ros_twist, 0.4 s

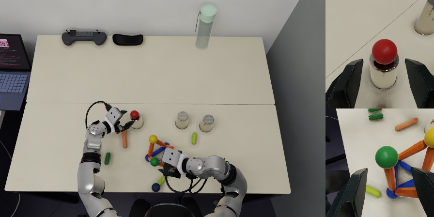R 229 1 153, 26 72 -64, 94 -34 -1, 50. L 426 132 109, 55 -71 -45, -79 -61 -1, 49. Camera 39 2 1020, 42 -1 -91, -4 -100 -1

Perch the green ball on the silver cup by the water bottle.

right_twist: {linear: {x: 0.000, y: 0.000, z: 0.000}, angular: {x: 0.00, y: 0.00, z: 0.00}}
right_gripper: {position: 0.050}
left_twist: {linear: {x: -0.187, y: -0.006, z: -0.059}, angular: {x: 0.09, y: 0.04, z: -0.77}}
left_gripper: {position: 0.050}
